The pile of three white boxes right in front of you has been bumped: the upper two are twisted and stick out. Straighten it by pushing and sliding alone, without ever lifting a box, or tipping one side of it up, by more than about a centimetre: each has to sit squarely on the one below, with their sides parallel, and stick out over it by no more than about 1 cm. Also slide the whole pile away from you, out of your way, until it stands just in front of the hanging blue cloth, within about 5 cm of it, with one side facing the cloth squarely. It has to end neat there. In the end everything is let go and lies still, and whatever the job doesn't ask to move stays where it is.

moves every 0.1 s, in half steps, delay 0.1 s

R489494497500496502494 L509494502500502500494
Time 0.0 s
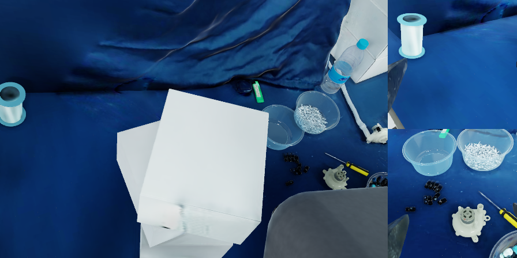C558 R654696344460557572587500549089e666660200 L429696320526529592596501473088e468700188

R478488493503492503494 L519488501500506500494
R456474488505486505481e503468495 L540472504502514500481
R438464483506480509484e503460495 L553462507502518500484
R421460472504472509469 L570452509502522500469e465468492
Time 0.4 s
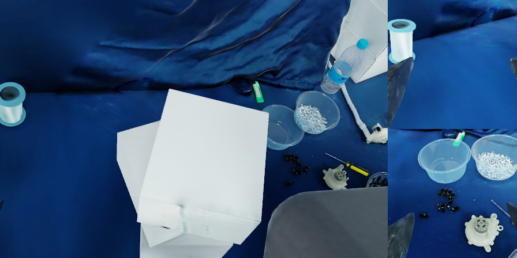C558 R645691341451553569582502557073e666658200 L436692321533528590594500465071e465699188

R411452473507468511476 L581446509503526497476e458460490
R405446474509468512464 L582448508502528500464
R403444475509468512475e514490513 L582446508502528500475
R403446473509466512466e519490520 L583446510504528499466
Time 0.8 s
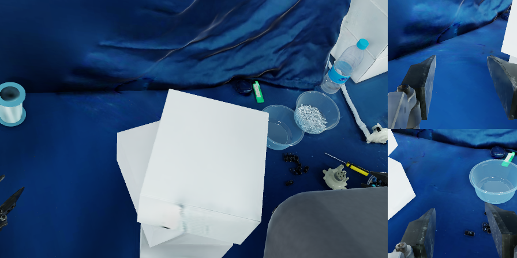C558 R627680336432543559567505574034e668656202 L452681323550525583586499448032e457693188

R404452470507466511477 L583446510504528499477e446458507
R404460472509468512481 L585456510503528497481e446450505
R401464473511466512491 L584472508500526500491
R400476469507466513491 L584480508501526498492
